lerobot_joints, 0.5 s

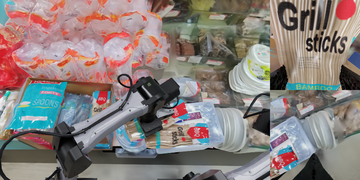R joints -59 79 92 -82 -21 -29, 198 -436 1013, 49 -10 -87, -41 -90 -12, 0. L joints -54 113 112 -89 2 9, 216 -68 915, -2 -1 -100, -89 -45 2, 71. Camera -8 -20 1587, 48 -1 -88, 1 -100 1
{"right_j1.pos": -59.1, "right_j2.pos": 78.6, "right_j3.pos": 91.5, "right_j4.pos": -81.6, "right_j5.pos": -21.4, "right_j6.pos": -29.4, "right_grip.pos": 0, "left_j1.pos": -53.6, "left_j2.pos": 112.9, "left_j3.pos": 112.4, "left_j4.pos": -89.3, "left_j5.pos": 1.6, "left_j6.pos": 8.9, "left_grip.pos": 76}

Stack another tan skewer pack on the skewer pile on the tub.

{"right_j1.pos": -59.1, "right_j2.pos": 78.6, "right_j3.pos": 91.5, "right_j4.pos": -81.6, "right_j5.pos": -21.4, "right_j6.pos": -29.4, "right_grip.pos": 0, "left_j1.pos": -60.0, "left_j2.pos": 120.5, "left_j3.pos": 120.4, "left_j4.pos": -87.2, "left_j5.pos": 2.3, "left_j6.pos": 19.2, "left_grip.pos": 65}
